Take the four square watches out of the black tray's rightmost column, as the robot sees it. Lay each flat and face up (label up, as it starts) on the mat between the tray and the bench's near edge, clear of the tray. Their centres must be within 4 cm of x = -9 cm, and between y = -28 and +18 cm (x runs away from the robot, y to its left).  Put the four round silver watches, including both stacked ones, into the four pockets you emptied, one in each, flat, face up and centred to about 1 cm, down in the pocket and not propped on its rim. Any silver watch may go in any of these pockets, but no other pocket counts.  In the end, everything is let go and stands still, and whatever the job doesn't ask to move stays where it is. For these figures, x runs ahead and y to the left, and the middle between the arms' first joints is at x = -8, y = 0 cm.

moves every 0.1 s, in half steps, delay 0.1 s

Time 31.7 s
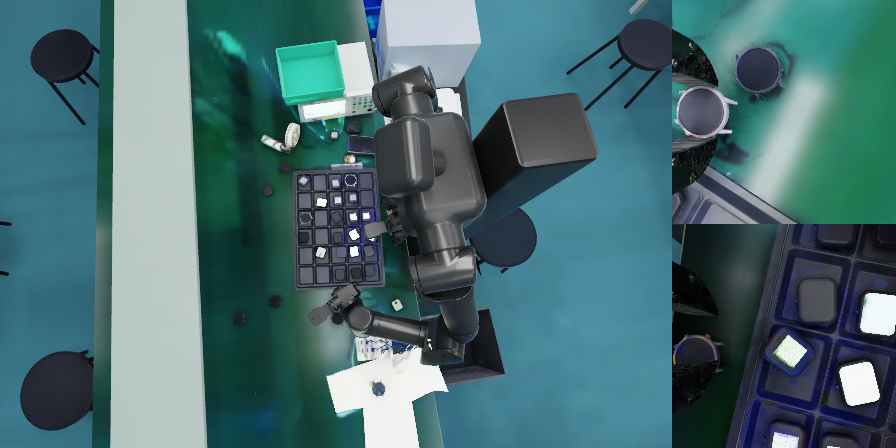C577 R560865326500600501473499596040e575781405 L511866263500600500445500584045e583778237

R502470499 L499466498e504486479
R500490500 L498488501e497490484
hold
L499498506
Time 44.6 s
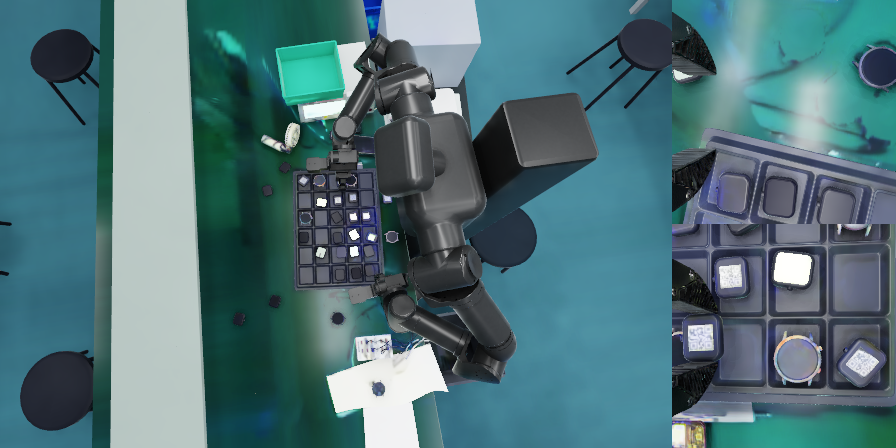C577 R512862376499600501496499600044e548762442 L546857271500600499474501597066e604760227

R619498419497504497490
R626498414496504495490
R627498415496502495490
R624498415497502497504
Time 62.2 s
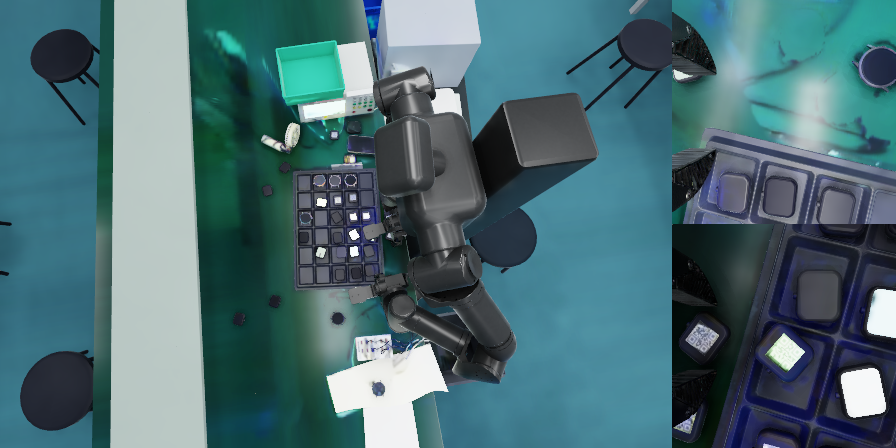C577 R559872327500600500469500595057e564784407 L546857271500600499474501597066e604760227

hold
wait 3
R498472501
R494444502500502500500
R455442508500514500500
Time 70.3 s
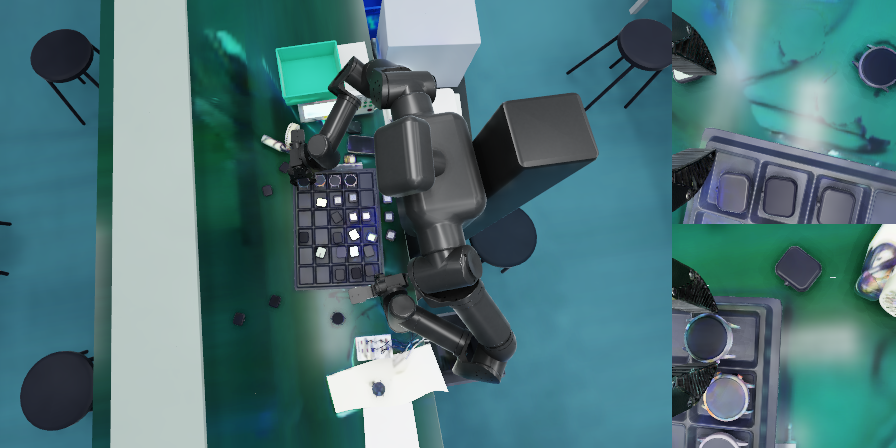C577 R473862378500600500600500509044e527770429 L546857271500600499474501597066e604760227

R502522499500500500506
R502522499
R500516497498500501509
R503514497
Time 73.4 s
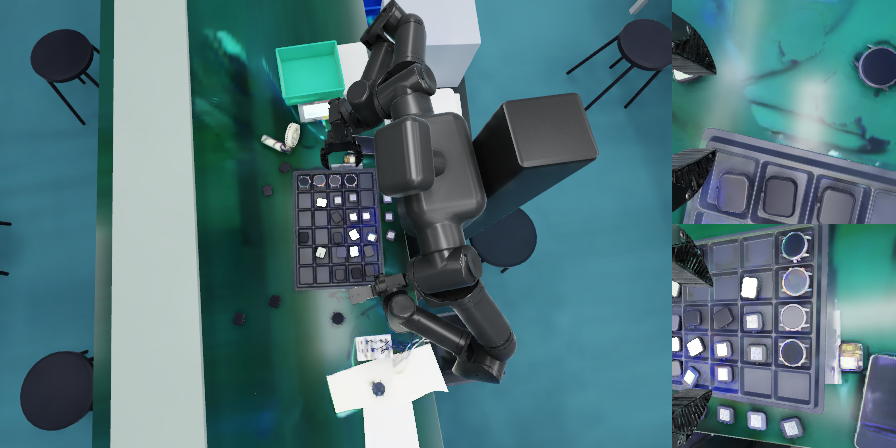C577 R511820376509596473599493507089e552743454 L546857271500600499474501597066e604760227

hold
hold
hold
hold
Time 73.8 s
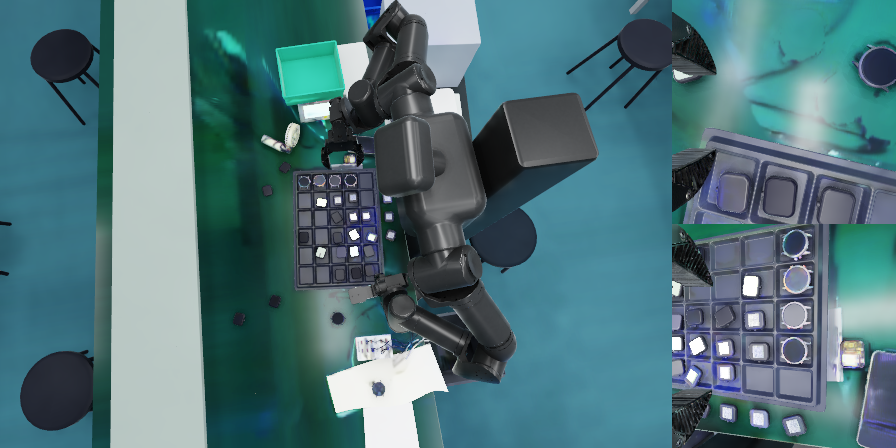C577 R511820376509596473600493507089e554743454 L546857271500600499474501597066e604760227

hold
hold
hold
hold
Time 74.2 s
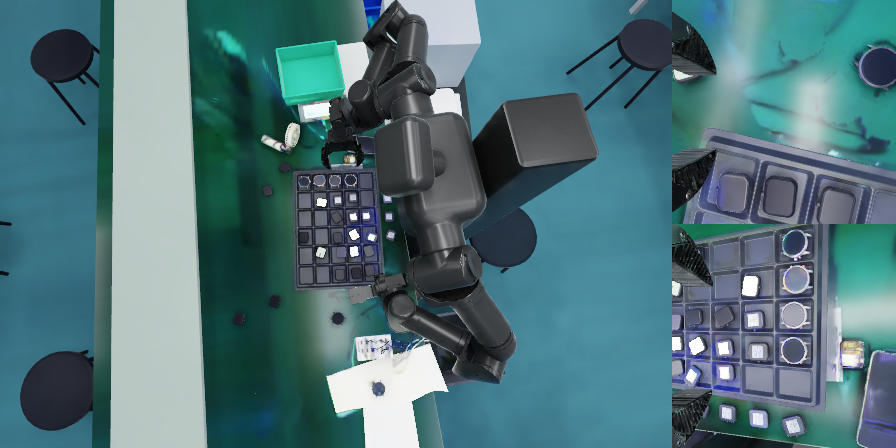C577 R511820376509596473600493507089e554743454 L546857271500600499474501597066e604760227

hold
hold
hold
hold
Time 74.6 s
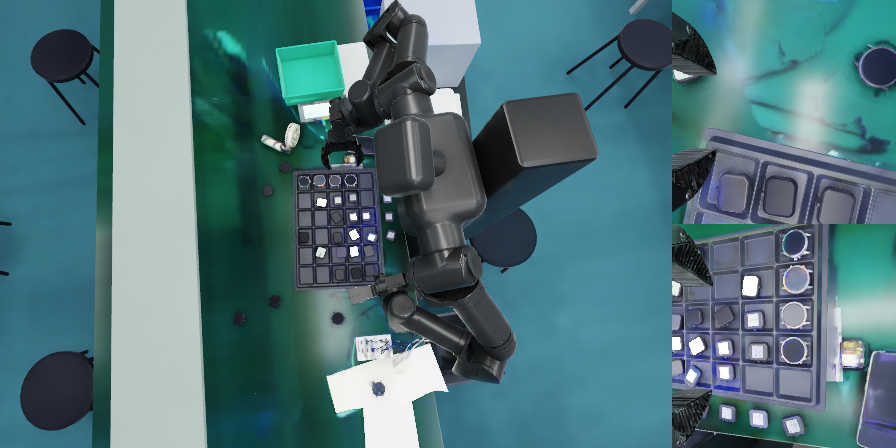C577 R511820376509596473600493507089e554743454 L546857271500600499474501597066e604760227

hold
hold
hold
hold
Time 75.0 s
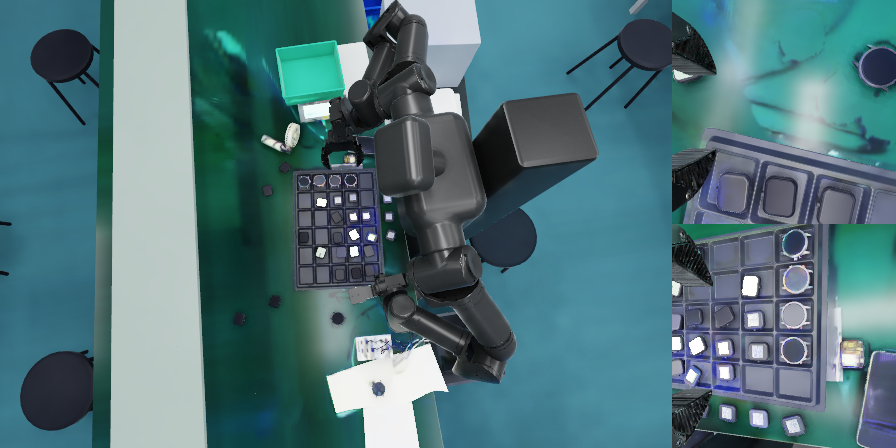C577 R511820376509596473600493507089e554743454 L546857271500600499474501597066e604760227

done
